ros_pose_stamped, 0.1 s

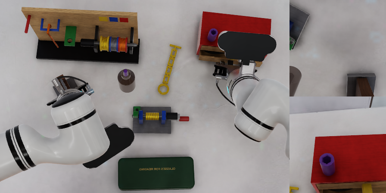R 481 -148 26, 53 -3 -85, -6 -100 -1, 34. L 382 201 63, 37 24 -90, -54 84 0, 5. Camera 157 26 916, 26 2 -96, 7 -100 0
right_pose: {position: {x: 0.4806, y: -0.1478, z: 0.0257}, orientation: {x: 0.961, y: -0.031, z: 0.275, w: 0.006}}
right_gripper: {position: 0.0337}
left_pose: {position: {x: 0.3820, y: 0.2007, z: 0.0633}, orientation: {x: -0.276, y: 0.935, z: 0.064, w: 0.214}}
left_gripper: {position: 0.0048}

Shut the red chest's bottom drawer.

right_pose: {position: {x: 0.4876, y: -0.1468, z: 0.0267}, orientation: {x: 0.961, y: -0.031, z: 0.276, w: 0.004}}
right_gripper: {position: 0.0340}
left_pose: {position: {x: 0.3820, y: 0.2007, z: 0.0634}, orientation: {x: -0.276, y: 0.935, z: 0.064, w: 0.214}}
left_gripper: {position: 0.0000}
